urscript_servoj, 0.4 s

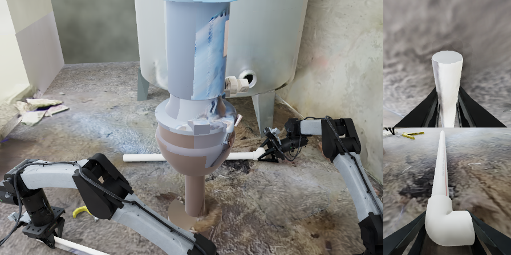R joints -2 157 129 -50 -65 -75, 542 -96 19, 12 90 -41, 99 -14 -4, 55. L joints 64 150 136 -83 0 1, 206 653 14, -6 -11 -99, 89 -46 0, 25. Camera -447 335 748, 86 -12 -50, -14 -99 0
servoj([-0.0358, 2.7426, 2.2441, -0.8681, -1.1332, -1.3069]) # right
rq_move(112) # right
servoj([1.1152, 2.6212, 2.3789, -1.4568, -0.0004, 0.0208]) # left
rq_move(190) # left

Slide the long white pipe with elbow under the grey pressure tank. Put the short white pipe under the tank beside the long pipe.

servoj([-0.0343, 2.7288, 2.2361, -0.8558, -1.1321, -1.2932]) # right
rq_move(219) # right
servoj([1.1126, 2.6161, 2.4015, -1.4762, 0.0028, 0.0187]) # left
rq_move(255) # left
